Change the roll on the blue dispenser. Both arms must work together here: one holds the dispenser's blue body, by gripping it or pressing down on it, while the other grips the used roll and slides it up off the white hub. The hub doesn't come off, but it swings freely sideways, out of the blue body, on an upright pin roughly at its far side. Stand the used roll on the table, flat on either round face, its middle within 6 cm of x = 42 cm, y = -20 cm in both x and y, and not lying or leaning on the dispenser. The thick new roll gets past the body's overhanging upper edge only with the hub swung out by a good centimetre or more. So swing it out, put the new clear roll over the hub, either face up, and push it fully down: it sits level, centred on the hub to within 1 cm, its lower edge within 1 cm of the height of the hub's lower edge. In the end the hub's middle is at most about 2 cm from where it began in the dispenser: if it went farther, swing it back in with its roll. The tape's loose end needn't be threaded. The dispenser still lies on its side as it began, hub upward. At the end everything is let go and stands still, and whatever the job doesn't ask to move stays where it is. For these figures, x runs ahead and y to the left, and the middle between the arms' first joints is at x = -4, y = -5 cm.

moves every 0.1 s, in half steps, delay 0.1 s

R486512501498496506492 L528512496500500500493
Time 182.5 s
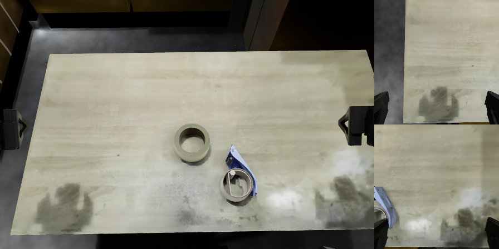C566 R585627308498588547600502501090 L410626308502588548600498500090

R474522501497494510492 L554524493500500498493
R464530502495492516500 L573530488
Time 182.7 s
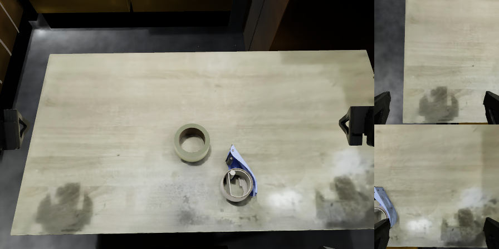C566 R585629308497589546600503502083 L413629308503589546600497499084

R456530502495490518492 L573524486506494498492
R450530505497490520492 L569520488508490500492
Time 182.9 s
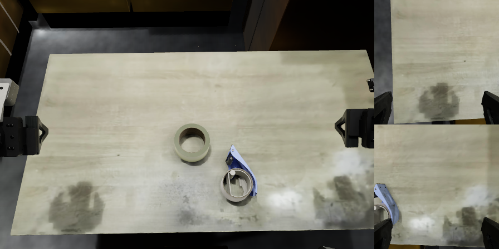C566 R583632308493590544600506503079 L421632306505589545600496496080

R450530505497490522500 L564522492508486500500
R450528505497490522491 L564522494506486500493
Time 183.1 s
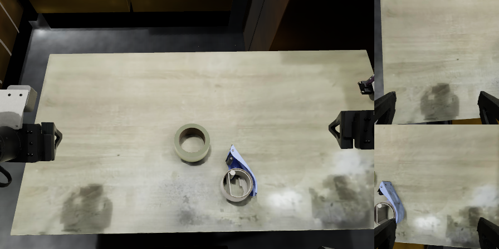C566 R579635308488590542599511506075 L428635305506589546600496494077

R450524505499490522491 L562524497506484500493
R448524505499490522500 L562524497508484498500
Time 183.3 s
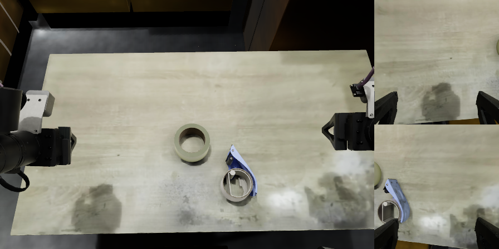C566 R577637308483590540599515508066 L435638304506589545600496494070

R448528503497490522492 L562524497508484498492
R448526503497490522492 L562524497508484498492
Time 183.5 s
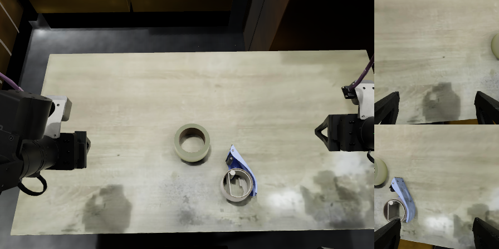C566 R573640308478590538598520510063 L441641303506589545600496495067

R450526505497490522500 L562522499508484498500
R450526505497488524492 L564528500506484500493
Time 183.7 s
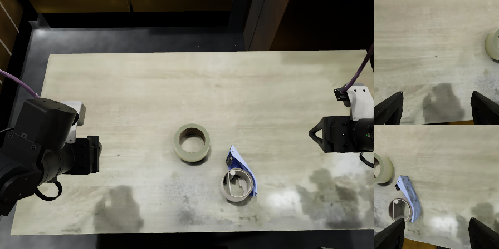C566 R570643308473589537596524512059 L448643302507588547600495495063

R448528505495488524492 L564532500506484500493
R448528505495488524500 L564532500506486500500
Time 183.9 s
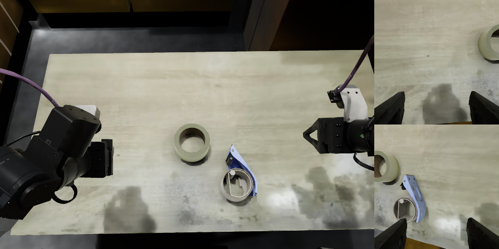C566 R568645308469588535595528514051 L454646301506588546600495495057

R446530505495488524491 L564532498506486500492
R446530503495490524491 L566530500506486498492
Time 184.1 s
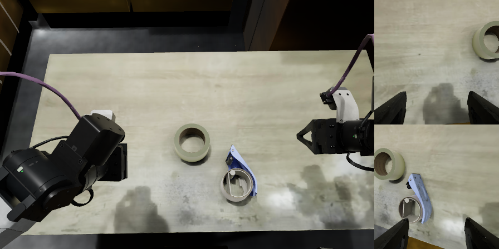C566 R564648309464587533593533516047 L460649300506588547600495496053

R448528503495490524500 L566530500506486500500
R448528503495490524492 L566532500506486500493
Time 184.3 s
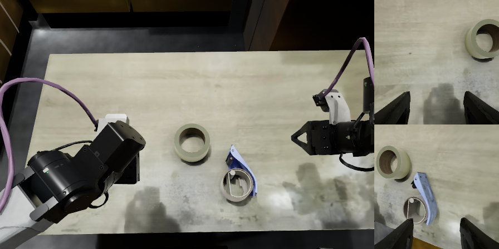C566 R561651308459586531591537517043 L467652299506588547600495497050

R448528505495490524492 L568532498506488500493
R448528503493488524500 L568528500508488498500
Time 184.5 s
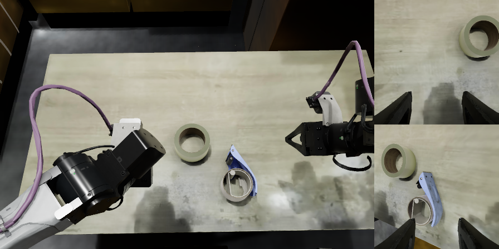C566 R558653309455584529589542519035 L473656298505588546600495498043

R446526503493488524492 L572522502508490498492
R446526503493488524492 L574518504508490496492
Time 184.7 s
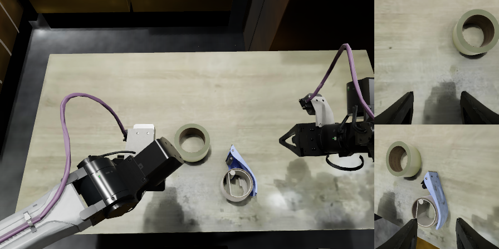C566 R555656309450583526587546520031 L478660297505589546600496498040

R448526501495488524495 L578514504510490495500
R448528501495490526491 L578514504510490495492
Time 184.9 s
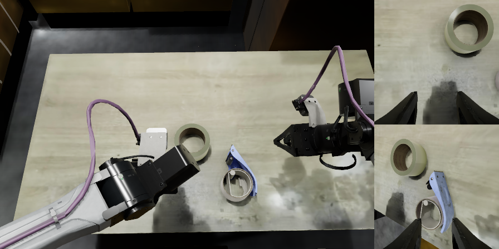C566 R552659309446581523584550522027 L485662296505589546600495499036

R448528501493490526492 L578516502510490495492
R446526501493488526500 L576518504508492498500
